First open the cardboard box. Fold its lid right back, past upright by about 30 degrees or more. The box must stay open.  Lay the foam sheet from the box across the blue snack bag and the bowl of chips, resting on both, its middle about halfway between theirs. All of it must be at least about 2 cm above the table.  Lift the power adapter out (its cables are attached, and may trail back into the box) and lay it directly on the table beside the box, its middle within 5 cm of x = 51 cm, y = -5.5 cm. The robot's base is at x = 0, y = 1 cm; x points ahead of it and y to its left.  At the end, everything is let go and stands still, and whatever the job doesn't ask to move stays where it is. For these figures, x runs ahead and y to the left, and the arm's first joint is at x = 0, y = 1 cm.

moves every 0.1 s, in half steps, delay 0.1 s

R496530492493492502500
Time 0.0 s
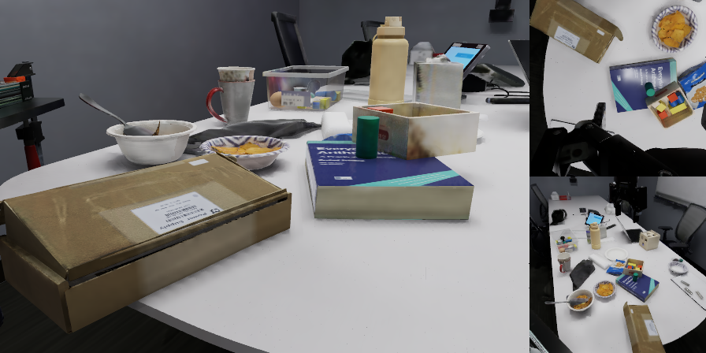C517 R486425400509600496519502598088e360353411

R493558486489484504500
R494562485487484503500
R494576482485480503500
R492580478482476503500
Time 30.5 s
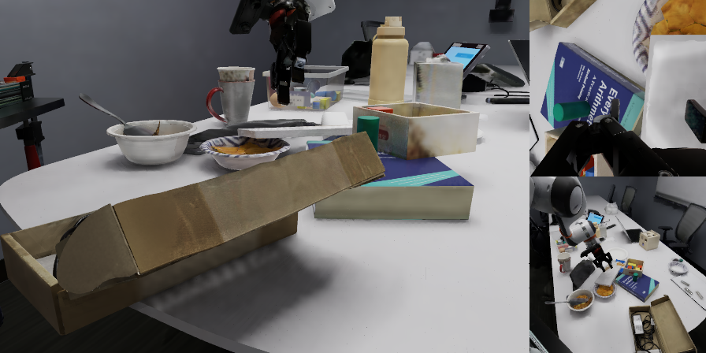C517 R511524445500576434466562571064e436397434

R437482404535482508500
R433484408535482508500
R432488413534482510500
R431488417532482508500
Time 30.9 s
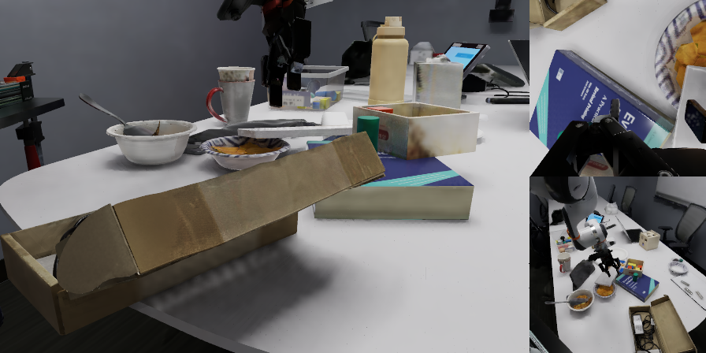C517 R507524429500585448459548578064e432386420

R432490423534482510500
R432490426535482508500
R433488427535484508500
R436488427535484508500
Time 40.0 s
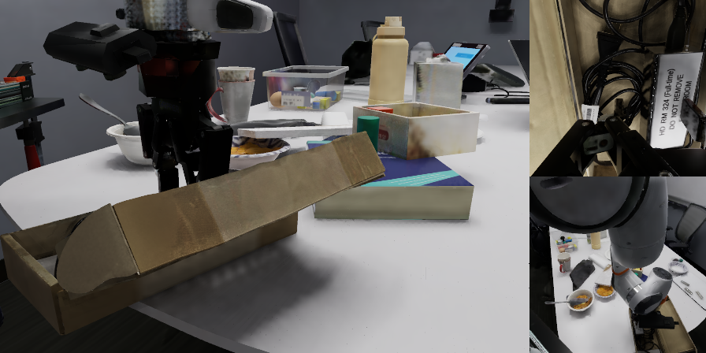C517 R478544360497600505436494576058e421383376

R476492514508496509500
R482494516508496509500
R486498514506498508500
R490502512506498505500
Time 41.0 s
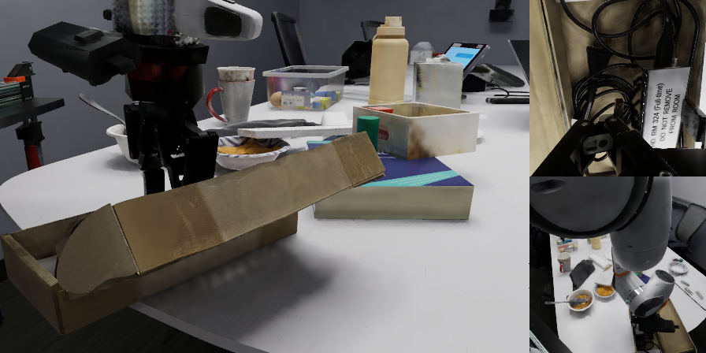C517 R475544360494600507435491576058e420383375

R498530506486498489500
R499532504483498486500
R499536504483500486500
R499538504488500490500
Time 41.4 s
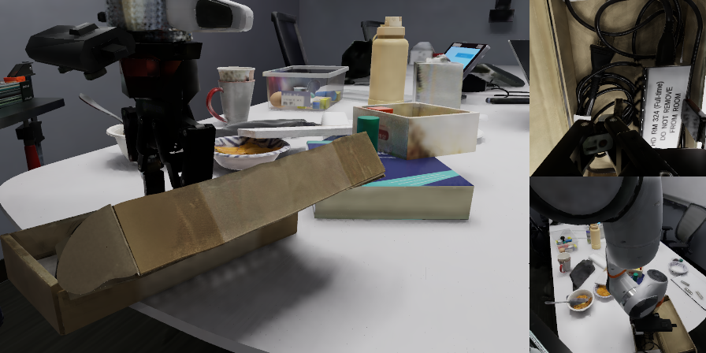C517 R476544360500600500434500576058e421382378

R496540505494500495500
R496540505
R496542505
R496542505
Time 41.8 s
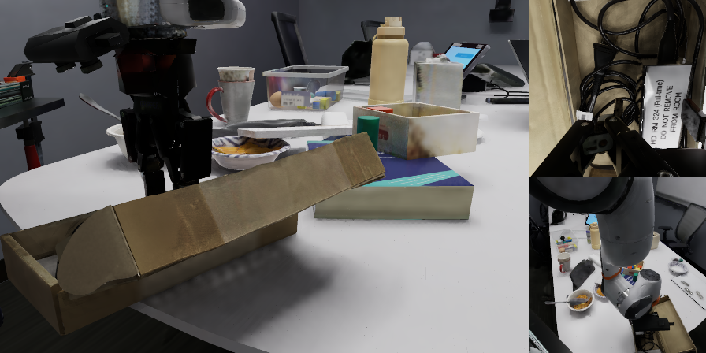C517 R476543360504600496434505575058e423381382

R496542505
R496542505
R496542505
R495542506
R495542506
R495542506
R495542506
R495542506
R500500500
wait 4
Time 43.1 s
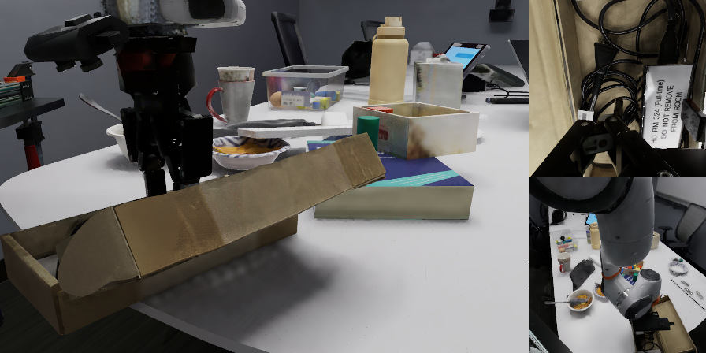C517 R476543360504600496434506575058e423381382

hold
hold
hold
hold
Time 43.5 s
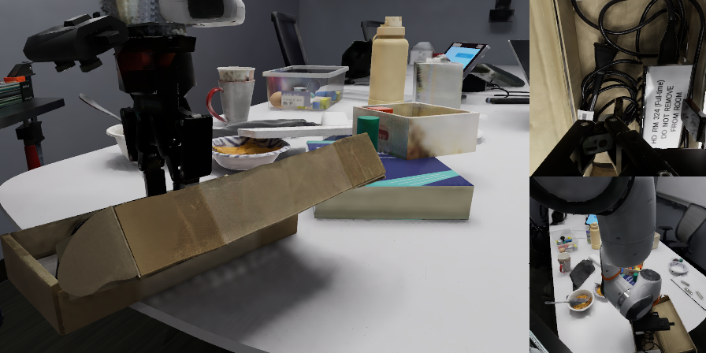C517 R476543360504600496435506575058e422381381

hold
hold
hold
hold
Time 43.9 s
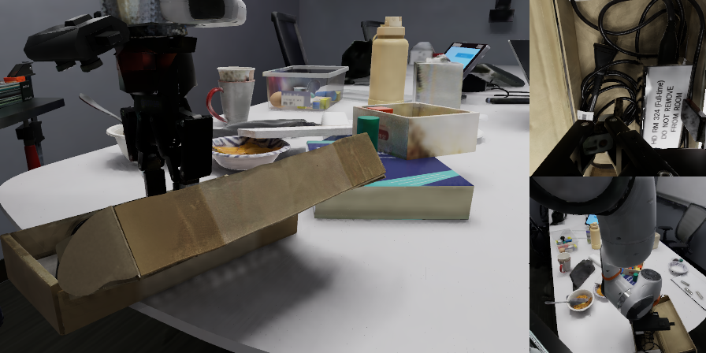C517 R476543360504600496435505575058e422381381

hold
R496492505506496505500
R495484509512494510500
R494484508515494513500
R494486508515494513500
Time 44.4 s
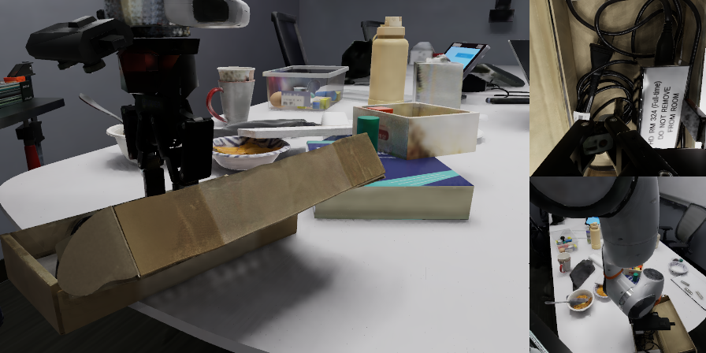C517 R475543360500600500434500575058e421381379

R498494506512496507500
R504502508507496504500
R508504509
R508502509
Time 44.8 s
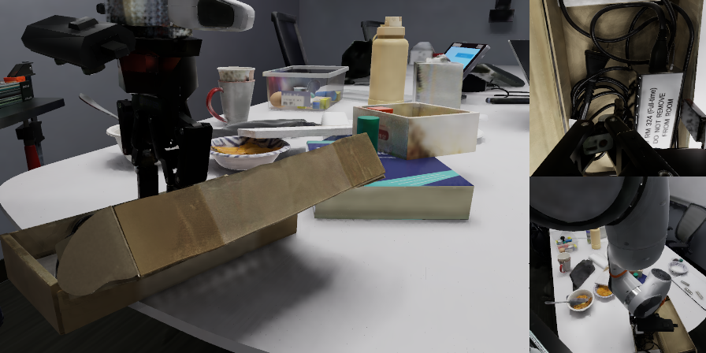C517 R474543360494600504434493575058e419381375

R507500511
R505498509
R504496511
R504496511
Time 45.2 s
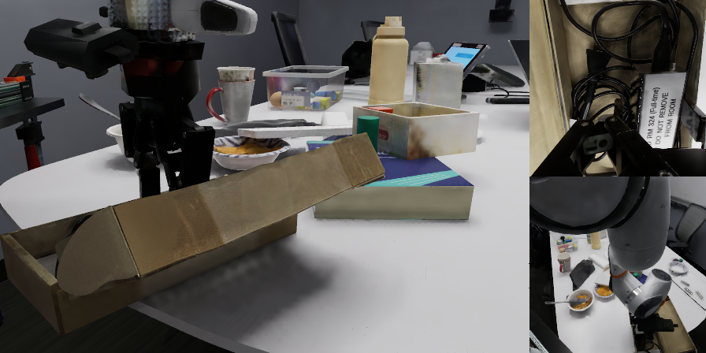C517 R474543360494600504434493574058e419382375

R504496511
R502496507
R501496506
R499496502
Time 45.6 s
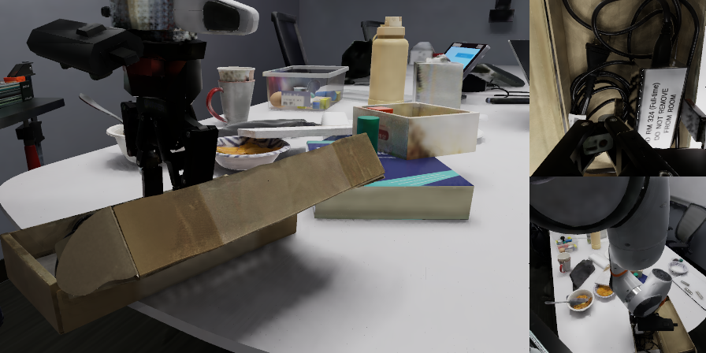C517 R475543361495600506433492574058e419382375

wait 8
R494498501
R493498502
R494502501
R494506501
R494508501
R494512501
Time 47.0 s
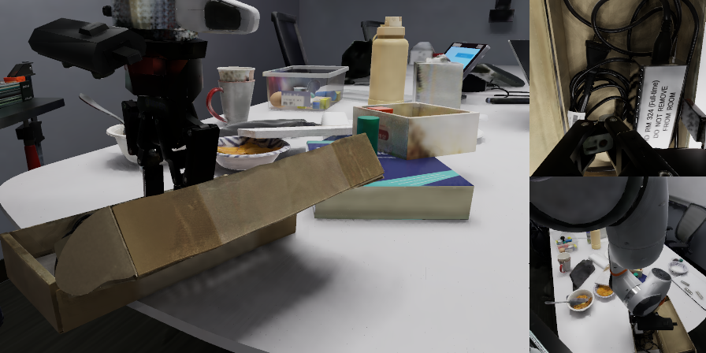C517 R475543362495600506432492573058e419382375

R494518501497502497500
R493524502
R493526502
R496532502495502493500
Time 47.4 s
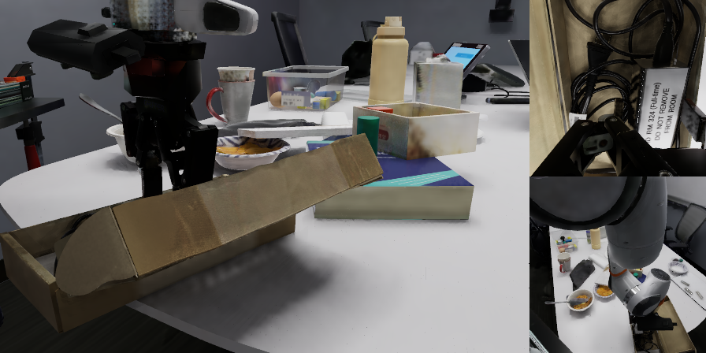C517 R475544361495600505432493573058e420382376

R499536502492502491500
R499540502490502490500
R497538503494502492500
R496538505497502495500
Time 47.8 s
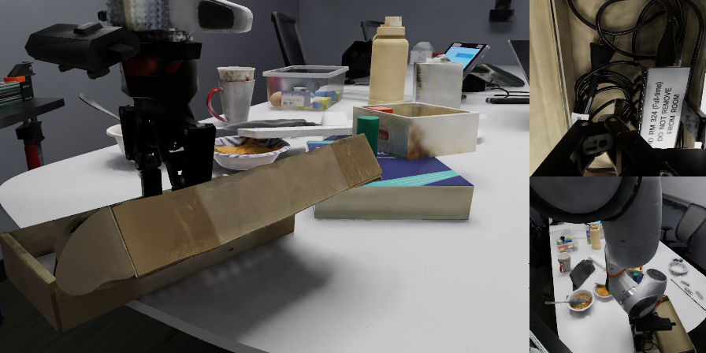C517 R475544361498600501432498573058e421382378

R496540505
R496540505
R496540505
R496540505
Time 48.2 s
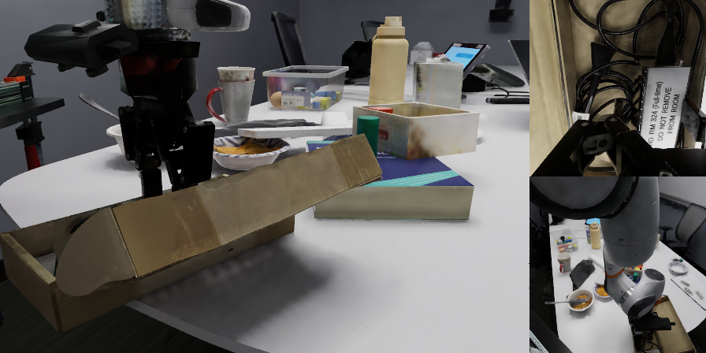C517 R475544361499600500432499573058e422381380

R496540505
R496540505
R496540505
R496540505
R496540505
R496540505
R496540505
R504532498
R510524490498502496500
R516524484497502495500
R521522481495502493500
R525522476494502492500
R529520472492502491500
R527520473492502491500
R525520476495502493500
R517516483
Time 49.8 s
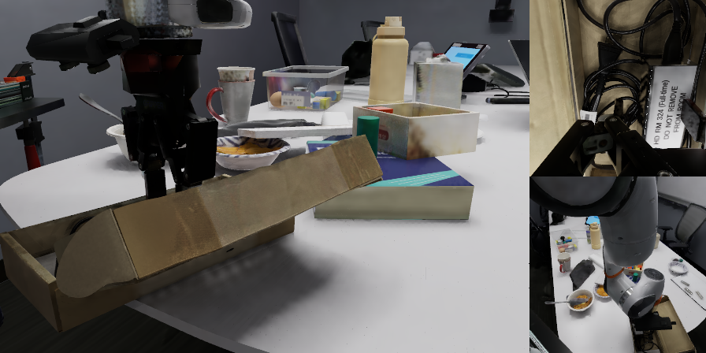C517 R476543360501600498432502574058e422381380

R513512487500500497500
R505502494503500500500
R499490502506500502500
R493492505509500508500
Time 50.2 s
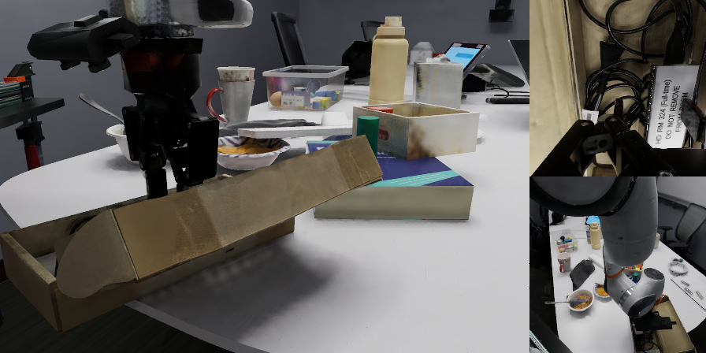C517 R477543360501600498432502574058e422381380

R492492506512500510500
R499494502509500508500
R505496497507500504500
R509498495
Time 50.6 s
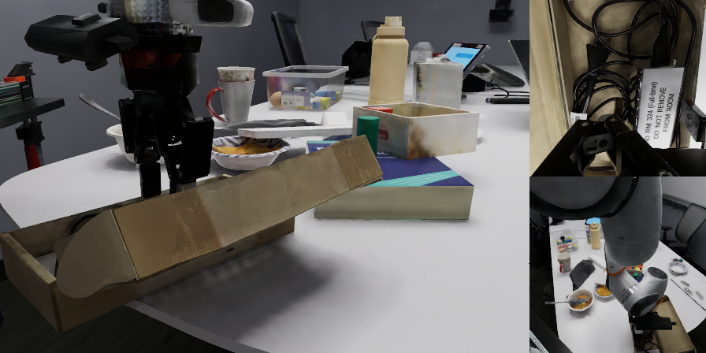C517 R474542361496600502433496574058e420380378

R509500495
R509500495
R509500495
R509502495
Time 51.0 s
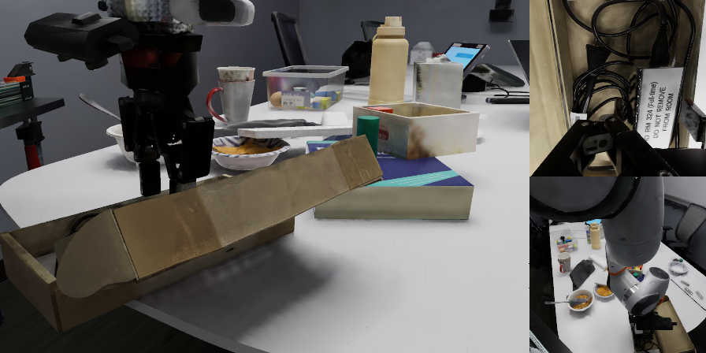C517 R474542361496600504433494574058e419380377

R507504495
R504504498
R502506501
R500508503
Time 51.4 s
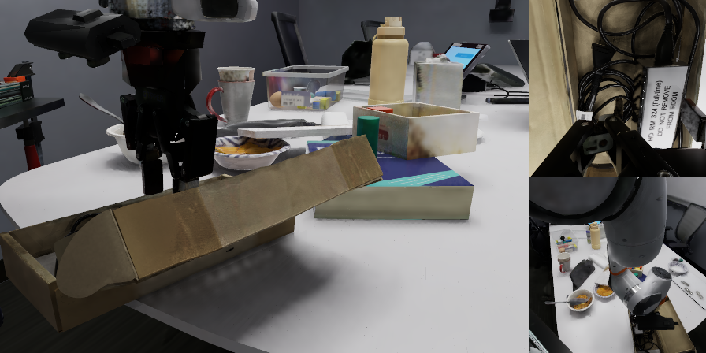C517 R475541360496600504433494574058e419380376

R502508501
R502506501
hold
hold
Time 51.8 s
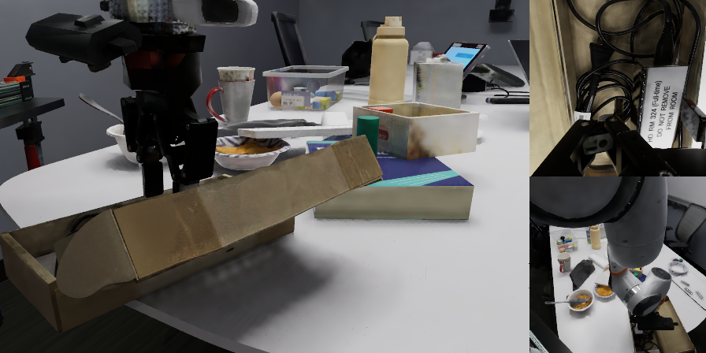C517 R475542361496600505433494574058e419381376

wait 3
R517492514497502497500
R534486528497504497500
R550484544495506496500
R558484553497510497500
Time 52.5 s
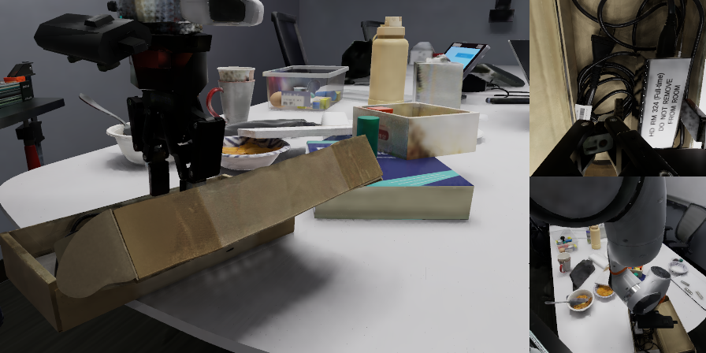C517 R478542362496600504433495574058e420381377

R557490557497510497500
R553496555497510500500
R535514536499510502500
R519530521500508503500
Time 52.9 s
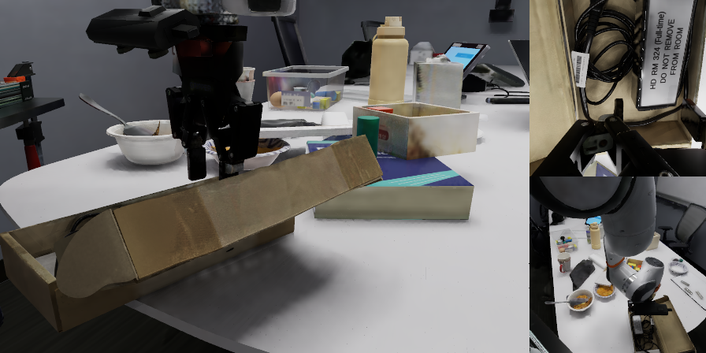C517 R487540371499600503434497575058e423382382

R506540505500508503500
R499546494499508502500
R496536492499506502500
R495524493497506500500
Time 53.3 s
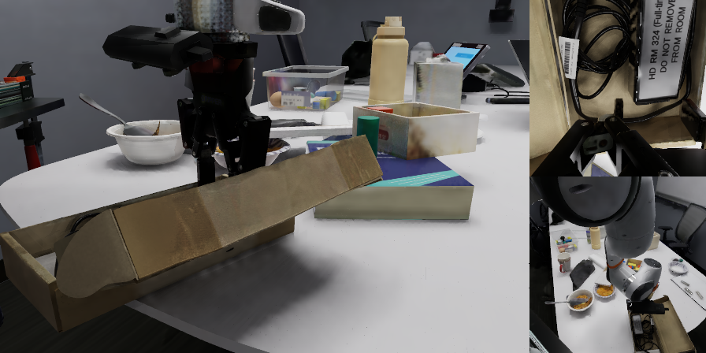C517 R488545373498600504435495576058e426385382

R492512491
R487512487
R484512482
R479512478
R476512470497506500500
R474512463497508500500
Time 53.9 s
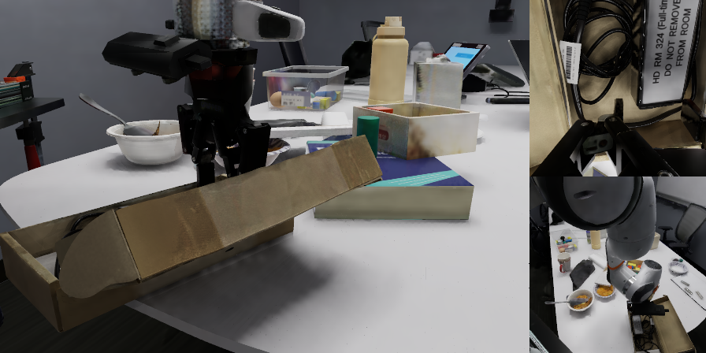C517 R488546373497600504435495576058e426386381

R474512466497508500500
R474512463497508500500
R472514464497508500500
R474514466497508500500
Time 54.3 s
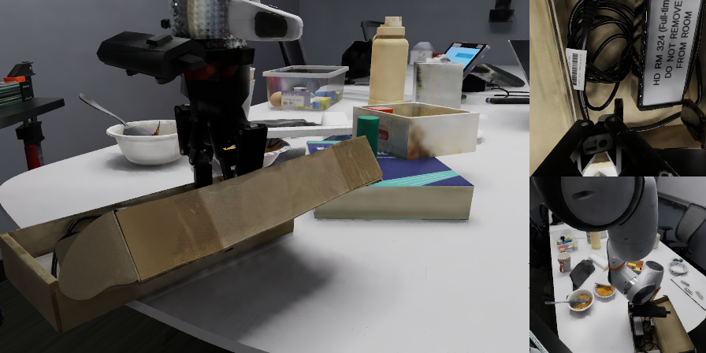C517 R487545370498600504437495577058e426386380

R472514464497510500500
R472514461497510500500
R471514460497510500500
R471514466497508500500
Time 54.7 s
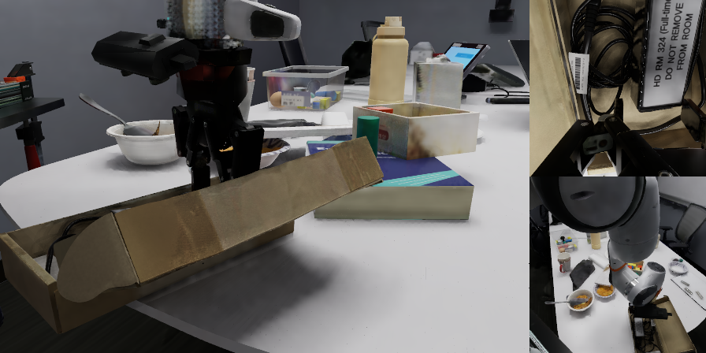C517 R486545368498600504438496578058e425386380

R475514471497506500500
R475514477
R475514480
R477514481
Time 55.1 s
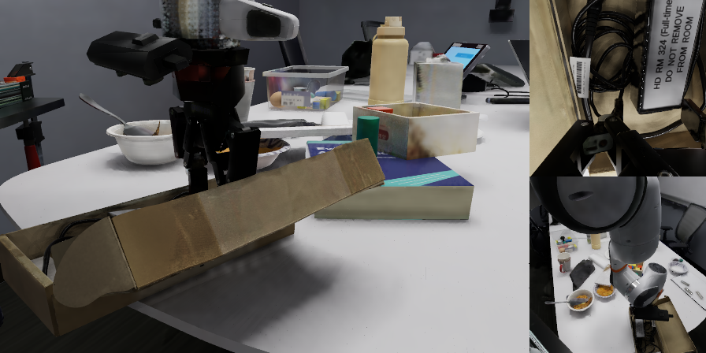C517 R486545367498600504439496579058e425385379

R477514481
R477514481
R477514481
R477514481
R477514481
R478514482
R478514482
R478514482
R478514482
R480506486
R485496490
R489486494
R494476498
R477466487499502502500
R462458477499498502500
R461460478
R449466476
